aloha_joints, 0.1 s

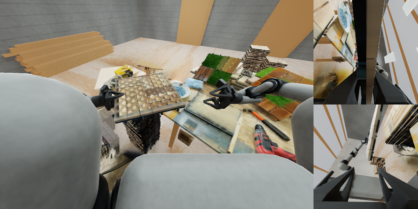R joints -35 84 -40 -106 97 57 -74, 393 -184 248, 0 100 0, 20 0 -98, 62. L joints -52 76 -66 -84 112 55 -71, 434 238 220, 30 -95 2, -1 2 100, 23. Torso joints 585. Base. Camera 68 62 543, 69 0 -72, 0 -100 0
[-0.915, 1.329, -1.160, -1.459, 1.951, 0.967, -1.234, 0.26, -0.613, 1.465, -0.701, -1.849, 1.693, 0.993, -1.290, 0.69, 0.585, 0.000, 0.000, 0.000]

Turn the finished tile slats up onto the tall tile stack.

[-0.899, 1.337, -1.164, -1.447, 1.974, 0.940, -1.235, 0.00, -0.609, 1.466, -0.700, -1.849, 1.687, 0.989, -1.297, 0.70, 0.585, 0.000, 0.000, 0.000]
